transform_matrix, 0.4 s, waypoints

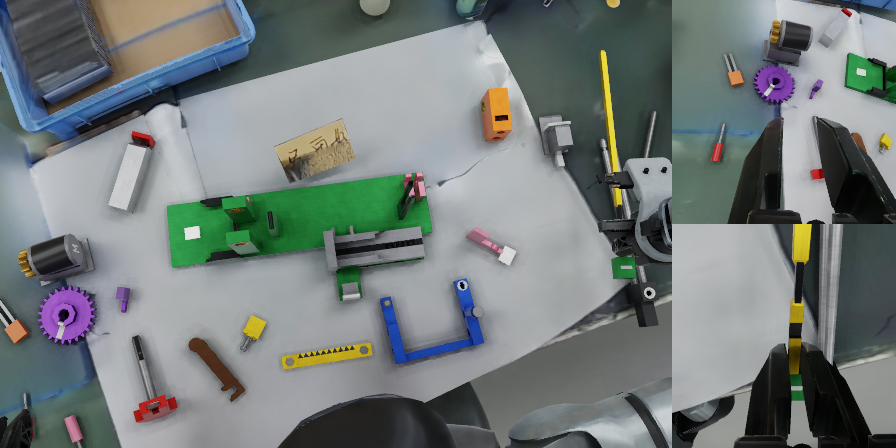R 149 -368 64, -2 1 -100, -29 -96 0, 7. L 168 343 173, 75 -16 -64, 1 -97 25, 22. Camera 155 4 824, 17 -5 -98, -30 -95 0
right matrix: 0.958 -0.287 -0.025 0.149 -0.287 -0.958 0.008 -0.368 -0.026 -0.001 -1.000 0.064; gripper: 0.007
left matrix: 0.664 0.008 0.748 0.168 0.194 -0.967 -0.162 0.343 0.722 0.253 -0.644 0.173; gripper: 0.022

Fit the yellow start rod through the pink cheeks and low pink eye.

right matrix: 0.952 0.054 0.302 0.242 -0.001 -0.984 0.178 -0.305 0.307 -0.169 -0.937 0.134; gripper: 0.000
left matrix: 0.400 -0.369 0.839 0.172 0.096 -0.893 -0.439 0.272 0.911 0.256 -0.322 0.195; gripper: 0.021
